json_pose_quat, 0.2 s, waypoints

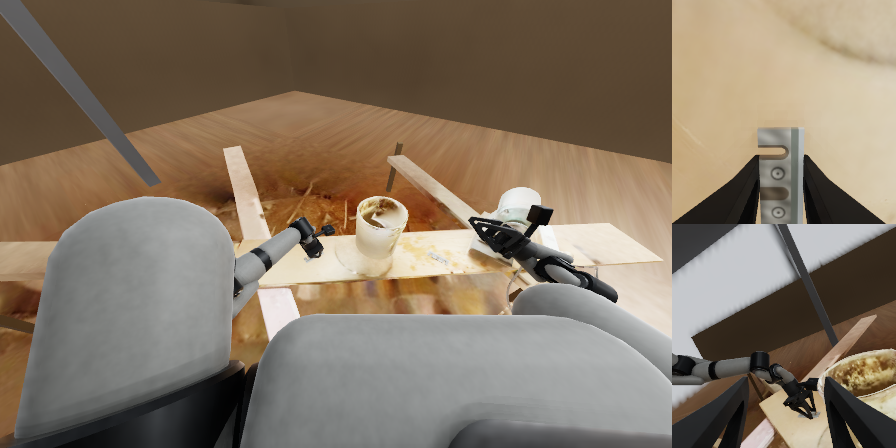R 411 -314 323, 45 84 29, 85 -31 -43, 49. L 525 139 18, 14 -22 -96, -83 -56 0, 27. Base. Camera 63 58 679, 69 0 -72, 0 -100 0
{"right": {"position": [0.411, -0.314, 0.323], "rotation": [0.561, -0.567, -0.178, -0.576], "gripper": 0.049}, "left": {"position": [0.525, 0.139, 0.018], "rotation": [0.064, 0.876, -0.464, 0.116], "gripper": 0.027}, "base": [0.000, 0.000, 0.000]}

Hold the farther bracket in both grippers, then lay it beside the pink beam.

{"right": {"gripper": 0.050}, "left": {"position": [0.526, 0.139, 0.017], "gripper": 0.000}}
